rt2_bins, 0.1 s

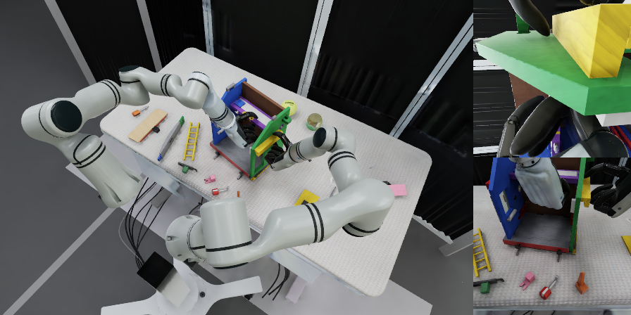R 435 -94 180, 70 71 0, 0 0 -100, 28, tips -16 96 110, -32 121 134, -29 87 77, -41 86 60, -60 81 54. L 455 -13 191, 100 -5 -9, -9 2 -100, 20, tips 16 95 109, 41 113 136, 36 84 80, 48 85 63, 64 81 53. Camera -136 -338 976, 46 31 -83, 57 -82 0

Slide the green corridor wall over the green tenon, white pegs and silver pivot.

0 128 127 128 128 128 128 169 128 128 128 128 128 128 128 128 128 128 128 128 128 128 128 128 128 128 128 128 128 190 128 128 128 128 128 128 128 128 128 128 128 128 128 128 128
